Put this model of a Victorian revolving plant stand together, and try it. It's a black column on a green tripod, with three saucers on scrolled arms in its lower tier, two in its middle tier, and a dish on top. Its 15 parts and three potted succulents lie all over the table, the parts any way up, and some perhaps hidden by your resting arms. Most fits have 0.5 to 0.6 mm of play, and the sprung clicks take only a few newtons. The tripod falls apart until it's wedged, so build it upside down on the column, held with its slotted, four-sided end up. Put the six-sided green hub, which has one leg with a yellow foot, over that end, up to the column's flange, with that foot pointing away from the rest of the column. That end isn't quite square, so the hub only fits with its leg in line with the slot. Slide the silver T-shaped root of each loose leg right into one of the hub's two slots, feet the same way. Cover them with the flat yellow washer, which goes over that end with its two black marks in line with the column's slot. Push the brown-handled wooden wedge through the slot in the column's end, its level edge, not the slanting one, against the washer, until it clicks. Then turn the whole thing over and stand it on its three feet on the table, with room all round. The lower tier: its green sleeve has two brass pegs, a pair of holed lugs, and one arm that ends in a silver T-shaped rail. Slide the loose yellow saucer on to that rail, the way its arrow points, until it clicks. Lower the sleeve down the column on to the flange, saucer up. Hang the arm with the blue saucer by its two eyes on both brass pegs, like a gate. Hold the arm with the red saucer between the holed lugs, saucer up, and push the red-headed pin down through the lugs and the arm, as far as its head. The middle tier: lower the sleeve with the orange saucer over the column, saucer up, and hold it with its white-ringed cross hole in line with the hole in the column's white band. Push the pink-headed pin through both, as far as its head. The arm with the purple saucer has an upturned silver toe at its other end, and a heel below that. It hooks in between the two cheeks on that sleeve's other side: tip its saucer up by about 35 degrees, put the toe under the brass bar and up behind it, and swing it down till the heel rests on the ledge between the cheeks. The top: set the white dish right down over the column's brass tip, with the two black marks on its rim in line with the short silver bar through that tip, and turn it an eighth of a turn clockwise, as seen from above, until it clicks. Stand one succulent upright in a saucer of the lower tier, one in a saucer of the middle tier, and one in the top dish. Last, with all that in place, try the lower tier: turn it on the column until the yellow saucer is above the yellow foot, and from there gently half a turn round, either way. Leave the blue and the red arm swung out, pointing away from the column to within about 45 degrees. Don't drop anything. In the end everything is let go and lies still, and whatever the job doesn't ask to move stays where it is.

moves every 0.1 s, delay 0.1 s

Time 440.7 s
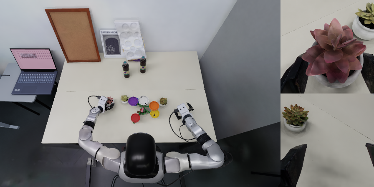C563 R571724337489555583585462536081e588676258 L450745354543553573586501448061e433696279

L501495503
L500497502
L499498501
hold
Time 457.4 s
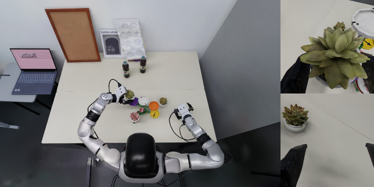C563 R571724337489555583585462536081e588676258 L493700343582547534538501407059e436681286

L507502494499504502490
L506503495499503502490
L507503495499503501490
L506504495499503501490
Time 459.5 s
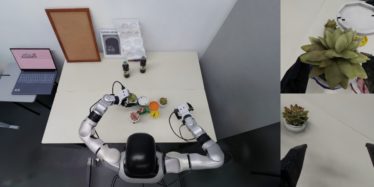C563 R571724337489555583585462536081e588676258 L496704340584548527530500405059e436684286

L499509500
L499508500
L499508500
L499508500
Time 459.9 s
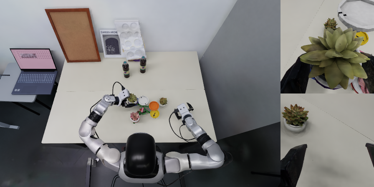C563 R571724337489555583585462536081e588676258 L496706340584548526530499405059e436685286

L500506500
L500504500
L500503500
L499503500
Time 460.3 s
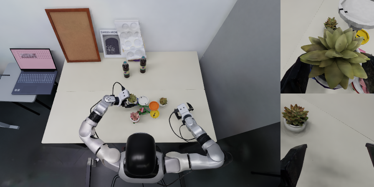C563 R571724337489555583585462536081e588676258 L496707340584548526530500405059e436685286

L499503500
L499503500
L499503500
L499503500
L499502500
L499502500
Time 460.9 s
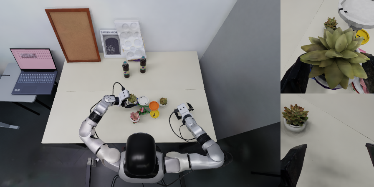C563 R571724337489555583585462536081e588676258 L496707340584547526530500405059e436685286

L499502500
L500502500
hold
hold
hold
hold
L500500500
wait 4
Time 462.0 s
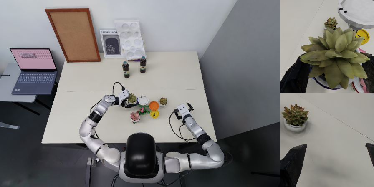C563 R571724337489555583585462536081e588676258 L496707340584548526530500405059e436685286

L499499498
L498498496
L498498496
L498498498
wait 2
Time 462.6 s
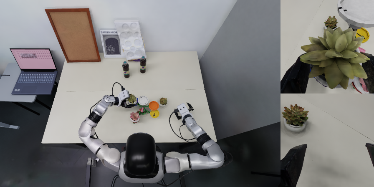C563 R571724337489555583585462536081e588676258 L495707339583549527531500405059e436685286

hold
hold
hold
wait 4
R494509507500500502500 L501497500500500499523
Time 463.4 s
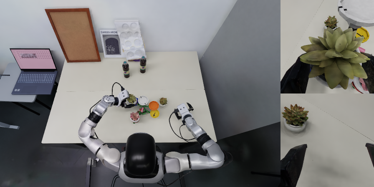C563 R571724337489555583585462536081e589678259 L495707339583548527531500405059e436685285

R488518514500499504500 L502496500501500498523
R484526518500498507500 L502496500501501499519
R483530516498497508500 L502495501
R484528513497497508500 L502494502
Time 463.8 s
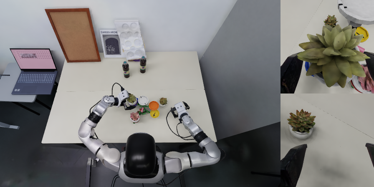C563 R566731341483554582587470538081e589686262 L495707339583549527531498405081e436685285

R482526511497496510500 L495490499
R478528508496494513500 L488486496
R480523506497494512500 L486487496
R479521507497495512500 L484489495500500499500
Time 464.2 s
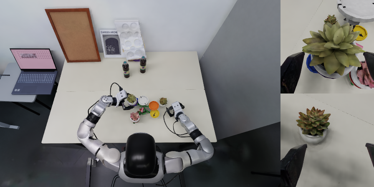C563 R558743345469554578589487544081e586697268 L491705338583549527532499405081e434684283

R477521508497495512500 L483491495499499499500
R475520508497494512500 L482491494498498500500
R485513505498496507500 L489494496
R492505502499498503500 L488498495497498500500
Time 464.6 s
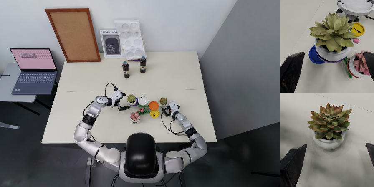C563 R551750348459552575588500548081e583704271 L485703336582550527533496406081e432682280

R496500501 L488498495497498500500
R495499500 L487499494496497500500
R495499500 L489500495496498500500
R495498500 L491501496496498500500
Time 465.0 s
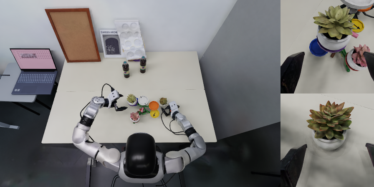C563 R552750348459552575588500548081e582704272 L481703335581551528536494407081e431681278

R495498500 L492501497496498500500
R496498500 L492501497497498500500
R496499500 L492501497497499500500
R497499500 L492501497497499500500
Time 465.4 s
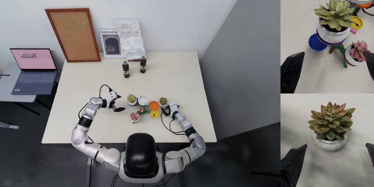C563 R551750348459552575588501548081e582704272 L479703334580553527538490408081e431680277

L494502498
L495501500
L497500501
L498500501
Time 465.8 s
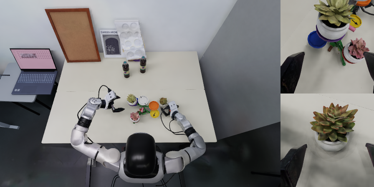C563 R550750348458552574587501549081e582704272 L477703333580553526538488408081e430680276

L498500501
hold
hold
hold
hold
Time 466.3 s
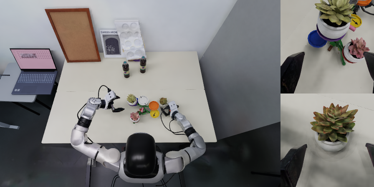C563 R550750348458552574587501549081e582705272 L477703333580554526538488408081e430680276

hold
R497503504
R494506507
R493510510
R495511511
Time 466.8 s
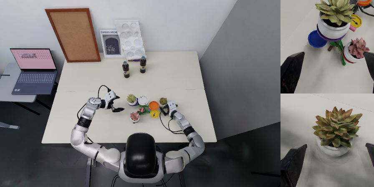C563 R548751350457551574587501549081e580706274 L477703333580554527538488408081e430680276

R496510510
R497509508
R498508507
R497507507
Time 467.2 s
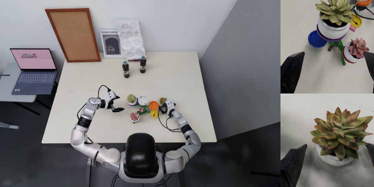C563 R546753353457551574587501549081e577708277 L477703333580553527538488408081e430680276

R498506507
R498506506
R500504504
R501503502
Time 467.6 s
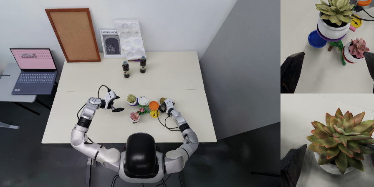C563 R545755356458552575587501549081e575709279 L477703333580553527538488408081e430680276

R500502500500499500460
R499501500500499500460
R499501500500499500460
R499501500500500500460
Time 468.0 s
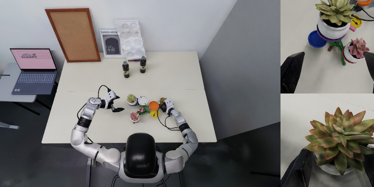C563 R545755356457551574587501549058e575709279 L477703333580553527538488408081e430680276

R500501500500500500460
R500501500500500500460
hold
hold
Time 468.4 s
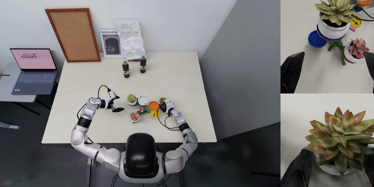C563 R545755356457551574587501549058e575709279 L477703333580553527538488408081e430680276

R500498499
R500495500
R501488496
R503481494
R505473492
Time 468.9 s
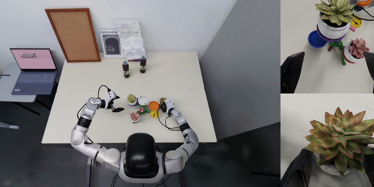C563 R546753355458553574587500550058e577707278 L477703333580553527538488408081e430680276

R502471490
R502479494
R497488497
R498495500
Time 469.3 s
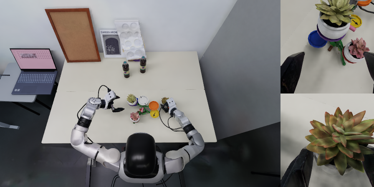C563 R547746352457553574587500550058e580704276 L477703333580553527538488408081e430680276

R499496501
R501496501
R501496501
R500497501
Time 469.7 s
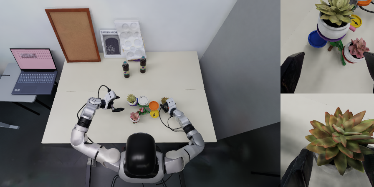C563 R547746352457552574587501550058e580704276 L477703333580553527538488408081e430680276

R500497501
hold
hold
hold
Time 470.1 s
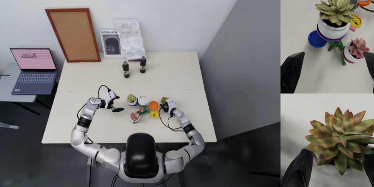C563 R547745352457551574587501550058e581703276 L477703333580553527538488408081e430680276

hold
R497490503500497500490
R494479507500493500490
R489463510500488500490
R488454512499486500490
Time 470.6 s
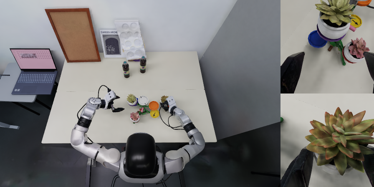C563 R545740354453551572584501555058e580701278 L477703333580553527538488408081e430680276

R487449507498485499490
R487448503497485499490
R482450496497484499490
R479454492497485499490
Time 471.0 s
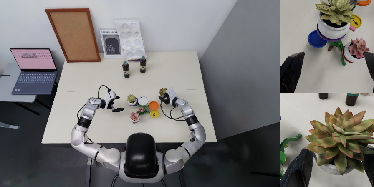C563 R538717357438550560570501572058e579690284 L477703333580553527538488408081e430680276

R473457485499483499490
R470459481500481499490
R469460477500481499490
R469458475499481499490
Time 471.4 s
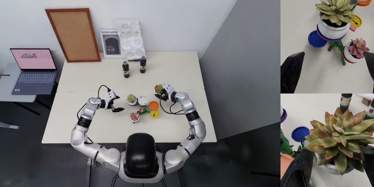C563 R529702353427550547555500584058e576683287 L477703333580553527538488408081e430680276

R470469474498484498490
R472480477498488498490
R477489480498491498490
R479491483498493499490
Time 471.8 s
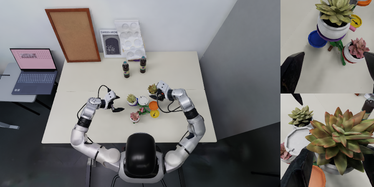C563 R518691344421552532537500593058e573677289 L477703333580553527538488408081e430680276

R483494485499493500490
R485498487500493500490
R487500488501493500490
R489500490500494500490
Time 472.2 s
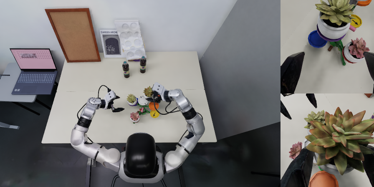C563 R513690340419553525530500595058e572676290 L477703333580553527538488408081e430680276

R491500492500494501490e497505504
R492500493500495501490e497506504
R492500494501496500490
R494499495501497500490
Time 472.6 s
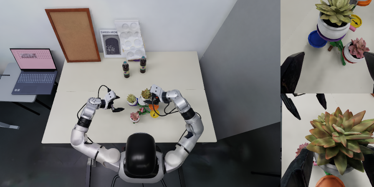C563 R510690337417552520524501597058e571677291 L477703333580553527538488408081e430680276

R494501495500497500490
R496501498
R497500499
R498500500
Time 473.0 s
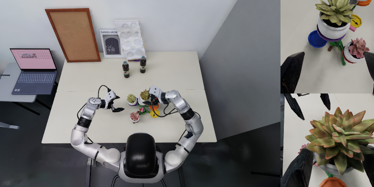C563 R509690336416552518522500598058e571677291 L477703333580553527538488408081e430680276

hold
hold
hold
hold
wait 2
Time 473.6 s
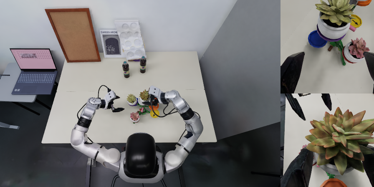C563 R508690335416552517520501598058e571678291 L477703333580554527538488408081e430680276

hold
R498502500
R497505501
R497504501
R497505501501500499490
R497506502
R498505501
